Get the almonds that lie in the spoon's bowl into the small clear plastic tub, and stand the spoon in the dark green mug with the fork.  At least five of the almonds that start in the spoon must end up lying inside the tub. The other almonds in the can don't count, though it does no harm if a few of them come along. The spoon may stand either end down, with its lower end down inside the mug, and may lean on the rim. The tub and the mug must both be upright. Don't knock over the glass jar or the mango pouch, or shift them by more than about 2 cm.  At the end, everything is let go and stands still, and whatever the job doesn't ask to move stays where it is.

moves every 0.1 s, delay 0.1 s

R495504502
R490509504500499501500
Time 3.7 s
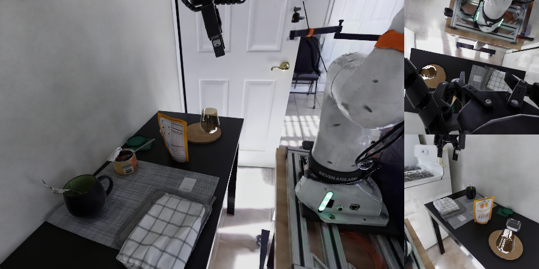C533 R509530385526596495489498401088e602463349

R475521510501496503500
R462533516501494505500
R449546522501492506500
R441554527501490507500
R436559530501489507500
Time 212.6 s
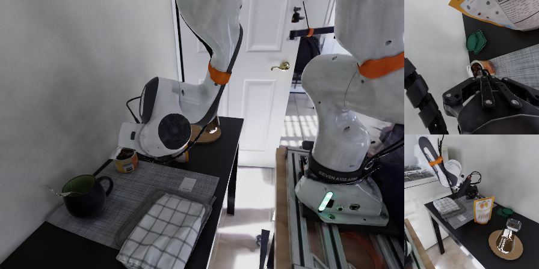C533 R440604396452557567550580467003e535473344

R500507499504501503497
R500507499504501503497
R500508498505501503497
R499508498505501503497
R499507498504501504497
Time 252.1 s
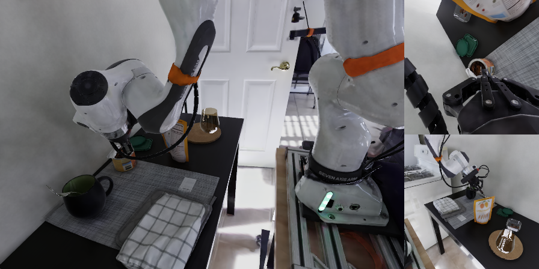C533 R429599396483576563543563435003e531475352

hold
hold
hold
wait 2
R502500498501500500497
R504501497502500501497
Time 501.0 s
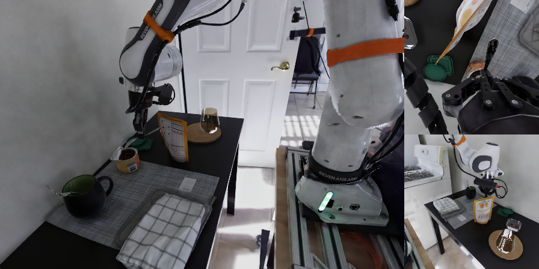C533 R438602408483598493504494400006e539473374

R497501500
hold
R500498499
R501498500
R502498500
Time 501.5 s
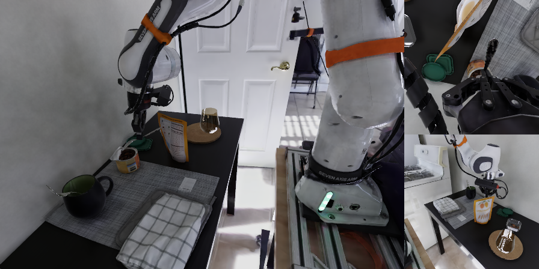C533 R437603408483598493504493400006e538474374

R502499500
R503499500
R503499499
R503499499
R503499499
R503499499
R503499499
R503499499
R502498500
R502498500
hold
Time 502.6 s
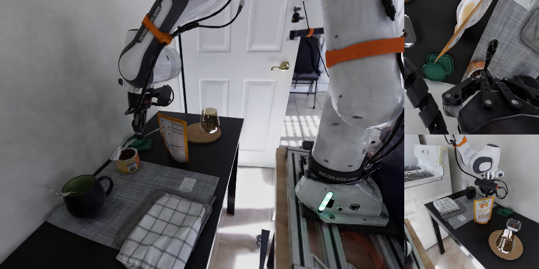C533 R437603408483598493504494400006e538473374

hold
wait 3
R499503500
R499506499500501500495
R499509498501502500495
R498511497
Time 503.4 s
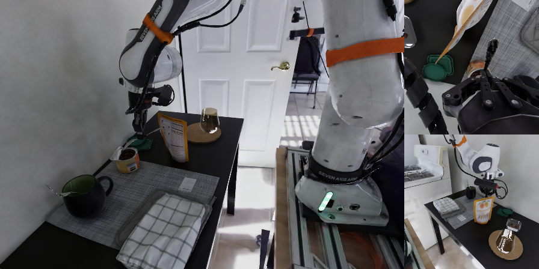C533 R437602408483598493504494400006e539473374

R497512496501503500495
R496513496501504500495
R495513498501503500495
R493513499
R492514500
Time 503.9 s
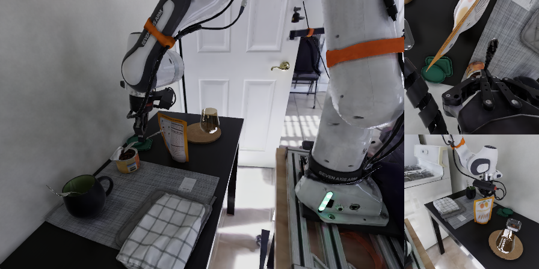C533 R438605406482598494503495400006e538473373

R491514501
R491514501
R490514501
R489513501
R488512501
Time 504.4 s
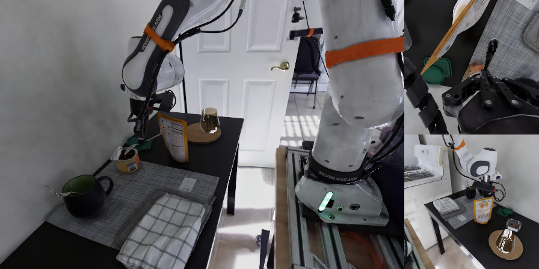C533 R438607406482598495502495400006e537474374

R487511501
R487510502
R486510502
R486510502
R486510502
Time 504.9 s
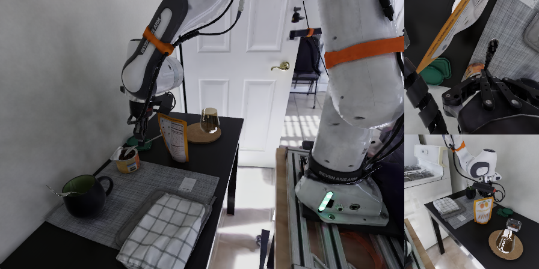C533 R437608406482598495502495400006e536475374

R486510502
R486511502
R486511502
R487510502
R488509503
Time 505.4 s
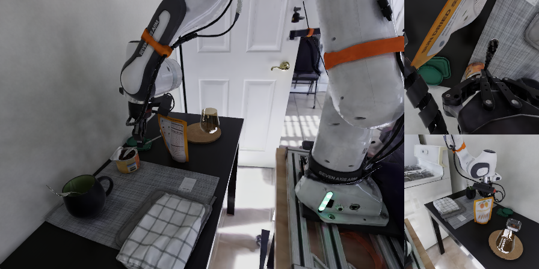C533 R436610405482598495502495400006e535476374

R488508503
R489507503
R490507502
R494506502
R497503501
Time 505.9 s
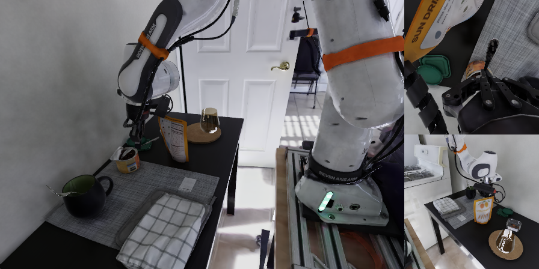C533 R433611406482598495501495400006e533477375

hold
R501499501
R502498501
R502498500
R503498499
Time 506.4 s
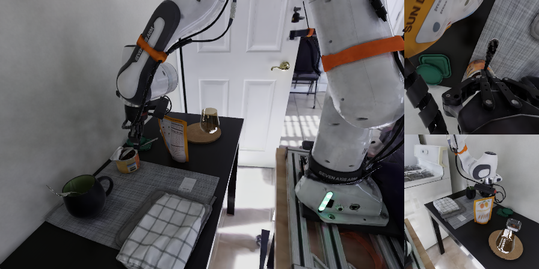C533 R432612406482598495501495400006e531478375

R502498499
R502498499
R502498499
R502498499
R502498499
R502498499
R502498499
R502498499
R502499499
R503499499
R503500499
R503500499
R502500499
hold
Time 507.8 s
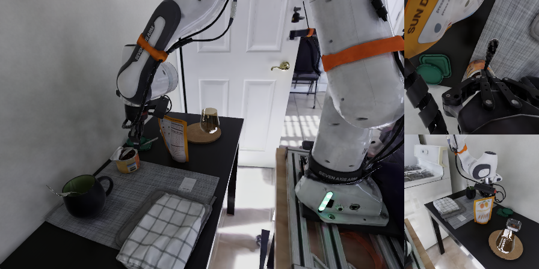C533 R433612406482598495501495400006e532478375

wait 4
R499501500
R498501499
R498502499
R497502499
R496502499
R496503499
R495503499
R495503499
R494504499
R494504499
R493504499
R493504500
R493504500
R494504501
R494504501
R494504501
R494504501
R495504501
R496503501
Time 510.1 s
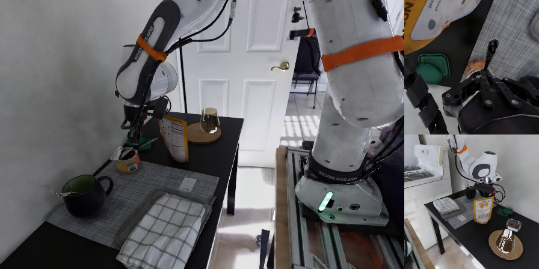C533 R432612405482598495501495400006e531478375

R498502501
hold
hold
hold
hold
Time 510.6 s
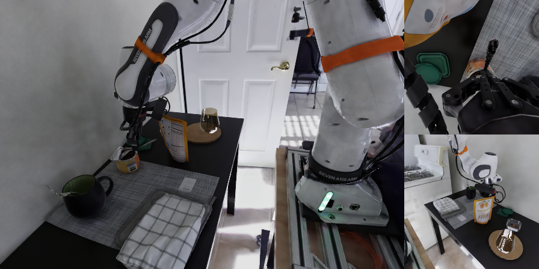C533 R431613406482598495501495400006e530479375

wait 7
R501500500
hold
R500500500
R500501499
R499501499
R499502499
R499502499
R499502500
R498503500
R498503500
R498504500
R498504500
R498504500
R498504500
R498504500
R498504501
R498503501
R497501501
R497501501
R498501500
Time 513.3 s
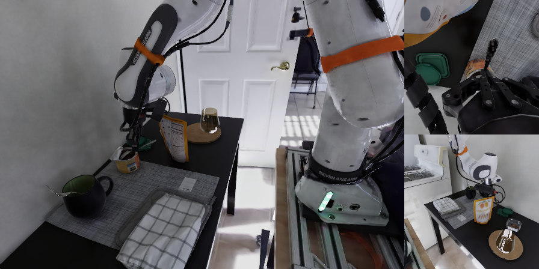C533 R431614405482598495501495400006e529480375

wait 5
R499500501
R499500501500500499495
R499499502
hold
R500498501500500497495
R501498501500500497495
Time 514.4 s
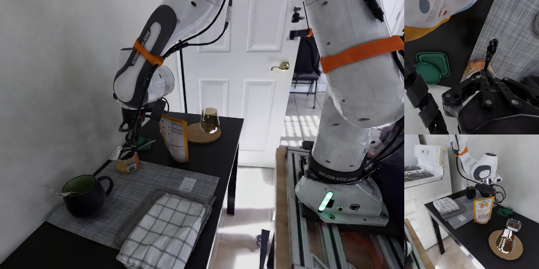C533 R430614406482598496501496400006e529480376

R501497500499500496495
R502497500499500496495
R502497500499500496495
R502497500499500495495
R502497499499500495495
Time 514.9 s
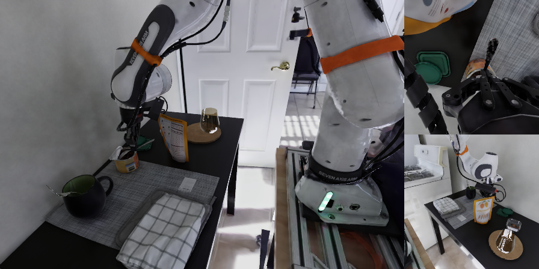C533 R429614406485599496501496400006e528481375

R502497499500500495495
R502497499500500496495
R502498499499500496495
R502498500499500497495
R503498500499500497495
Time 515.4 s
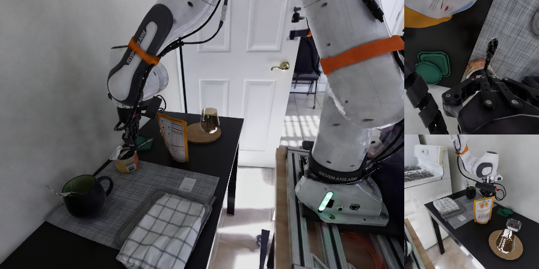C533 R429613406488599496500496400006e527481374

R503499500
R503499500
R502499499
R502499499
hold
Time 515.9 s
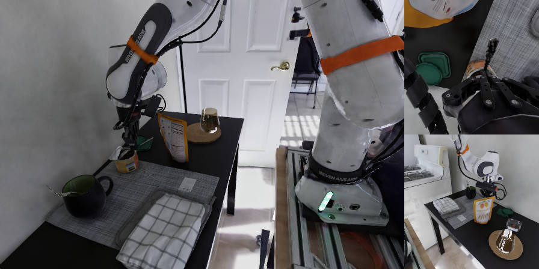C533 R429613406491599496500496400006e527482375

hold
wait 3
R500499500500500499495
R500499500500500498495
R500499501
R499499501500500498495
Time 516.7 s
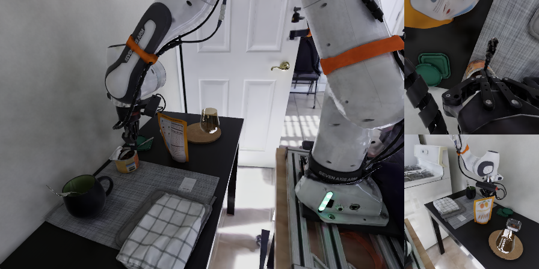C533 R430612406492600496500496400006e527482374

R498499502500500498495
R497499502501500497495
R497500502
R496500502501500498495
R496501502500501498495
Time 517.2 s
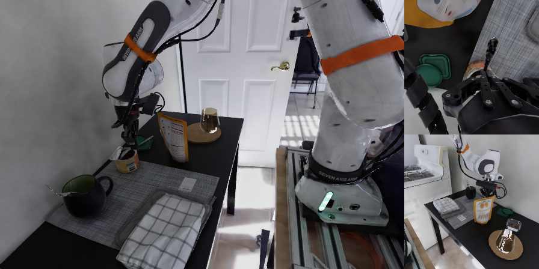C533 R430612406495600496500496400006e527482374

R496500502500501498495
R496500503500500498495
R496500502500500497495
R495501502
R495501502500500498495
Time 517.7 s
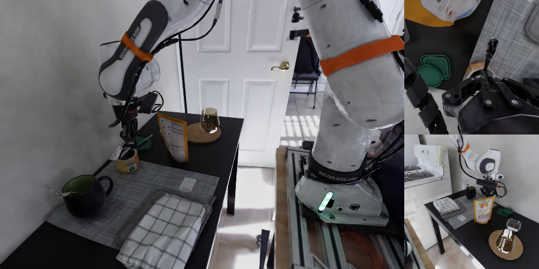C533 R430611406499600496500496400006e526483374

R495501502501500498495
R495501502
R496501502
R496501502
R496501502
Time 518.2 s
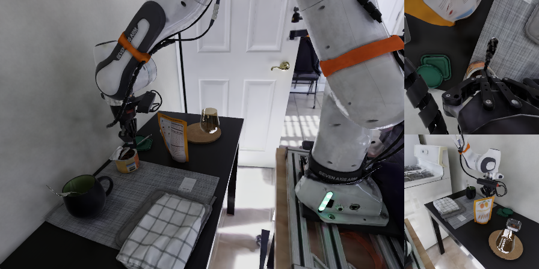C533 R429611406501600497500497400006e525484374

R497501502
R498500501
hold
hold
hold
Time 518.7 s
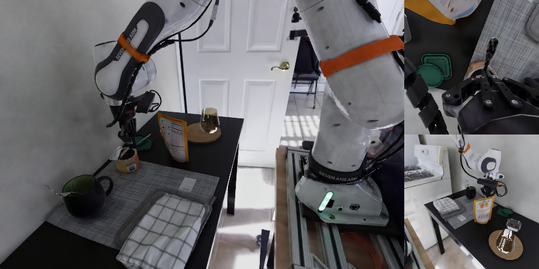C533 R429611407501600497500497400006e524484374

R499500500500500499495
hold
R499499500500500498495
hold
R499499500500500497495
R499499500
R499498500500500497495
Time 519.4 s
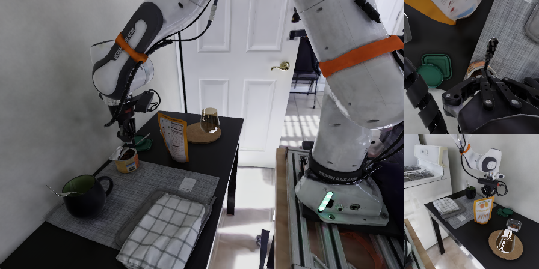C533 R428611407504600497500497400006e523485374

hold
R500498500500500497495
R500499500500500497495
R500498500500500497495
hold
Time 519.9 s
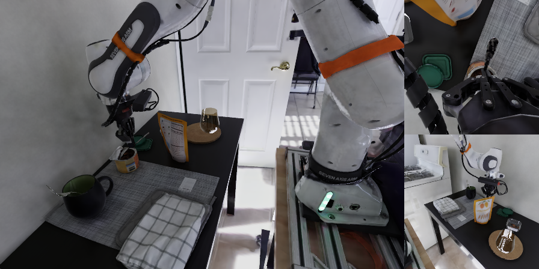C533 R428610407507600497500497400006e522486374

R500499500500500497495
R500499500500500497495
R500498500500500497495
hold
hold
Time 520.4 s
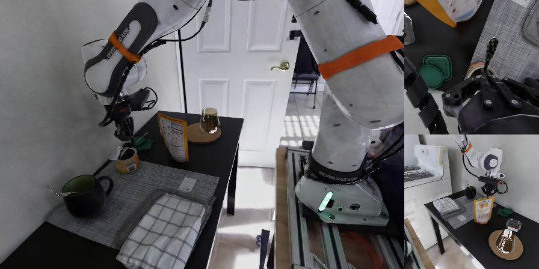C533 R428610407510599497499497400006e521487374

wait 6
R502499500
R502499500
R503499500
R503499500
R504499500
R504499500
R505499500
R505499500
R505499499
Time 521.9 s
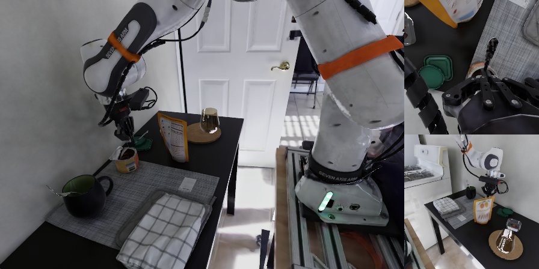C533 R428610407511599497499497400006e521487374

R505499499
R505499499
R505499499
R505499499
R504498499
R504498499
R503498499
R502499499
hold
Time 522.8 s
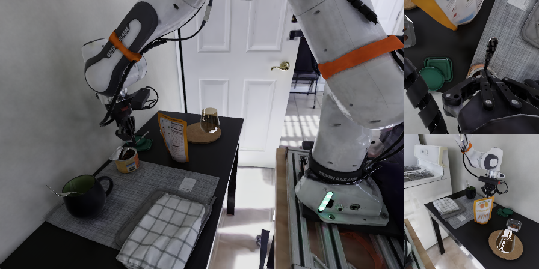C533 R430609407512599497499497400006e521487373

hold
R497500501
R497500501
R497500501
R498500501
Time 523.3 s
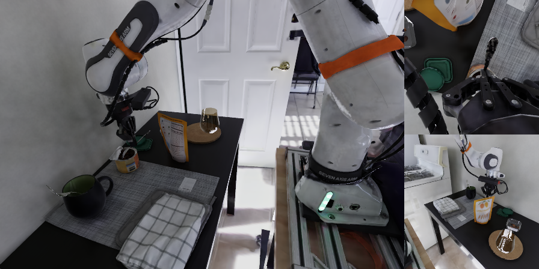C533 R430609407511599497499497400006e522486373

R498500500
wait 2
R499501500
R500501500
R501501500
hold
R502501500
R502501500
R503501500
R503501500
R504500499
R505500499
R505500498
R506500498
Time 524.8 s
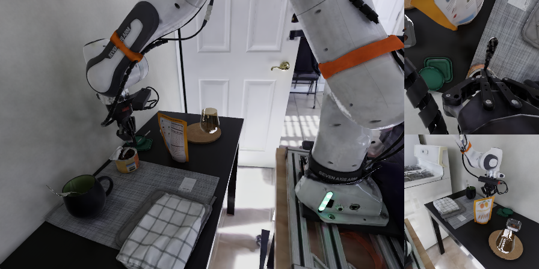C533 R430610407511599497500497400006e522486373

R506500498
R507500497
R507500497
R507500497
R507499496
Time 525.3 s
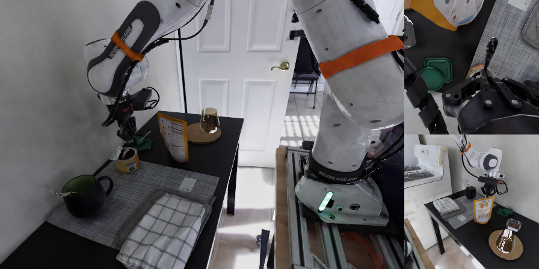C533 R430610407510599497500497400006e522486373

R507500496
R507500496
R506500497
R505500497
R504500497
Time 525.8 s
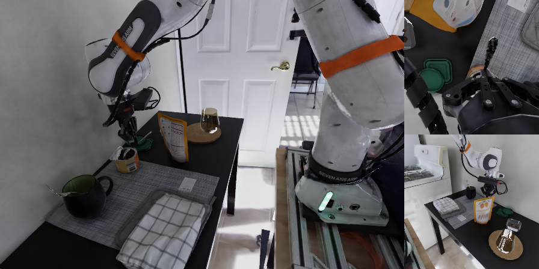C533 R431609406510599497500497400006e523485373

R504500497
R504500497
R503500498
R501500498
hold
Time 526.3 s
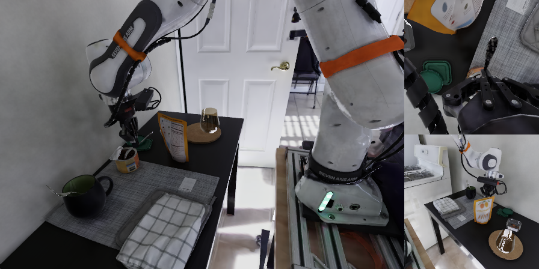C533 R433610406511599497500497400006e523485373

R499498500
R499498501
R499498501
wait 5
R500501500
hold
R501501500
R501502499
R502502499
R502501499
R503501499
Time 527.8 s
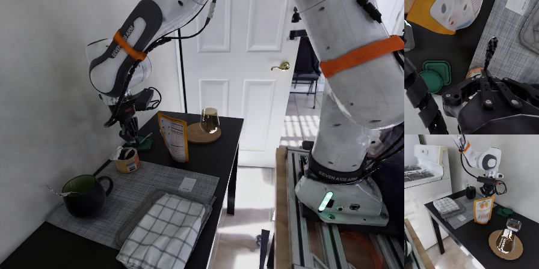C533 R433610406511599497500497400006e524484373

R503500498
R503500498
R503500498
R503500497
R503501497
R504501497
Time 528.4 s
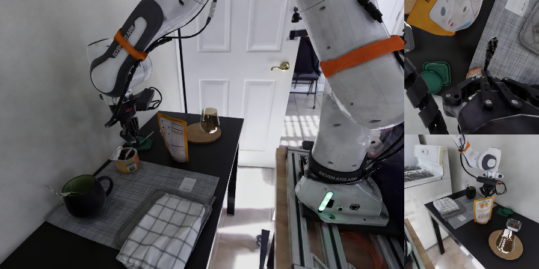C533 R433609405511599497500497400006e524484373

R504501497
R504501496
R504501496
R504501496
R503501497
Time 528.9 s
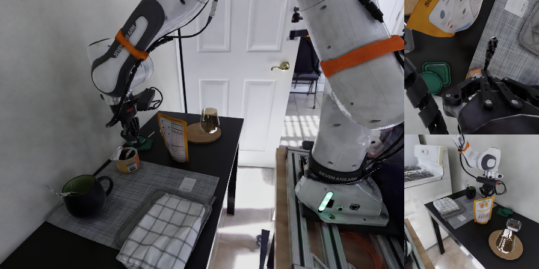C533 R434609405511599497500497400006e524483372

R502501497
R502501497
R502501497
R501501497
R501501498
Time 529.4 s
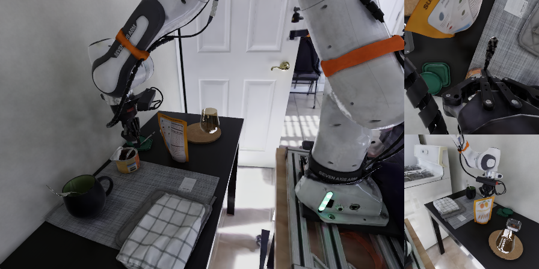C533 R434609405511599497500497400006e525483372

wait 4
R500500500
R499499500
R498498501
R498498501
R498494501
R497491501
R497488502
R497485502
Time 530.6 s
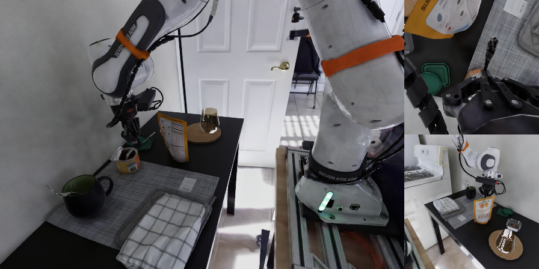C533 R435609404511599497500497400006e525483372

R498491501
R500498500
R500490499
R499479500
R498468499
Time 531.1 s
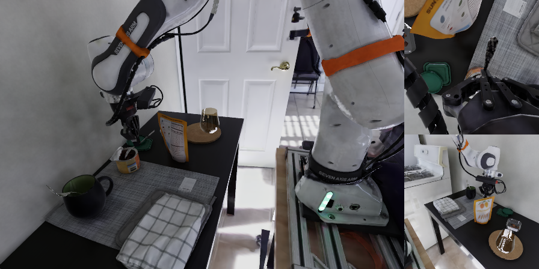C533 R434607405510599498500498400006e526482372

R497459499
R493460495500500502495
R491465491500499503495
R487476483501499505495
R487485478501499505495
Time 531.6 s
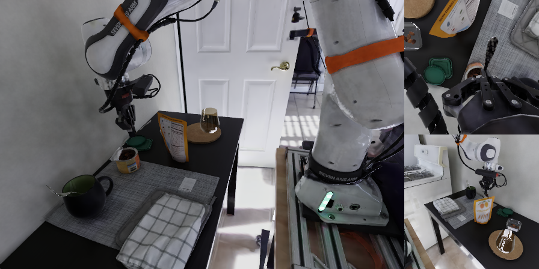C533 R433596403507600498500498400006e530478370

R489492481500499504495
R489496483500499505495
R489497487500499505495
R489497488500499505495
R490496488500499504495
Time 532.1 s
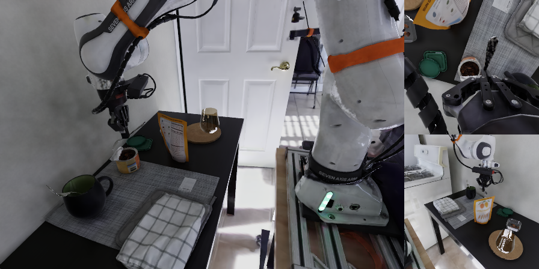C533 R429594397503600500502500400006e531476367

R490496489500499504495
R492496491500500503495
R492496491500500503495
R492496491500500504495
R491496491500499504495
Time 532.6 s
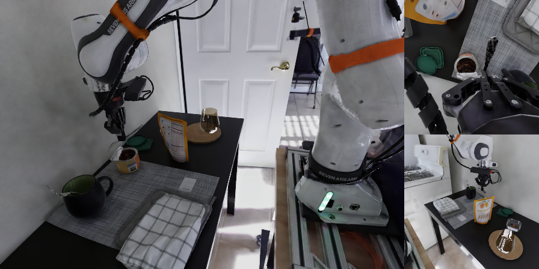C533 R427594394500600501502501400006e531476366

R493496493
R495495495
R496495497
R496495498
R496496498
R496496498
R497496499
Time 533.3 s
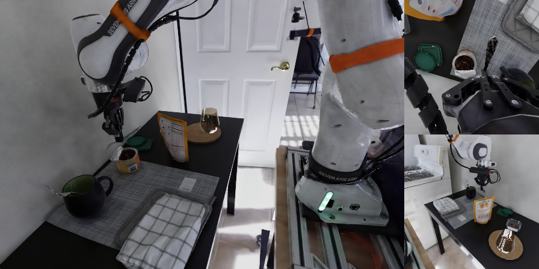C533 R426594392497600501503501400006e532476365

R498497500
R499499501
hold
hold
hold
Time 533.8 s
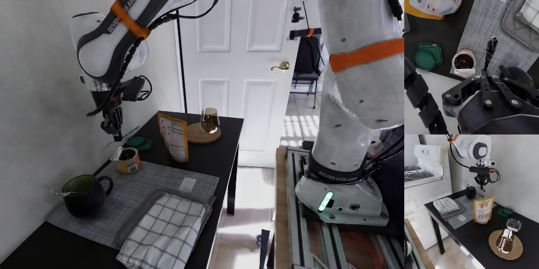C533 R425593392497600501503501400006e532475365

hold
hold
R500503498500502501495
R500505497500503502495
R501511493501507506495
R503516489502511509495
